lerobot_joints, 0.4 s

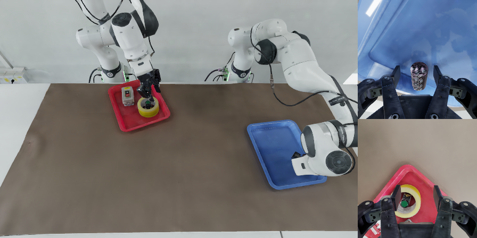R joints 15 -17 16 -135 18 131 -41, 411 -106 200, 9 25 -96, 89 -45 -4, 56. L joints -3 51 7 -62 13 93 43, 662 570 13, -37 29 -88, -63 -78 1, 63. Camera 1043 -24 889, -59 3 -81, 2 100 2
{"right_j1.pos": 14.8, "right_j2.pos": -17.2, "right_j3.pos": 16.3, "right_j4.pos": -134.7, "right_j5.pos": 18.0, "right_j6.pos": 130.6, "right_j7.pos": -41.2, "right_grip.pos": 63, "left_j1.pos": -2.7, "left_j2.pos": 50.5, "left_j3.pos": 6.9, "left_j4.pos": -61.7, "left_j5.pos": 13.1, "left_j6.pos": 92.9, "left_j7.pos": 42.6, "left_grip.pos": 70}

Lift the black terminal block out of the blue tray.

{"right_j1.pos": 18.3, "right_j2.pos": -5.5, "right_j3.pos": 12.5, "right_j4.pos": -126.3, "right_j5.pos": 32.7, "right_j6.pos": 140.3, "right_j7.pos": -64.8, "right_grip.pos": 71, "left_j1.pos": -3.0, "left_j2.pos": 49.4, "left_j3.pos": 7.0, "left_j4.pos": -63.3, "left_j5.pos": 13.6, "left_j6.pos": 93.6, "left_j7.pos": 42.5, "left_grip.pos": 5}
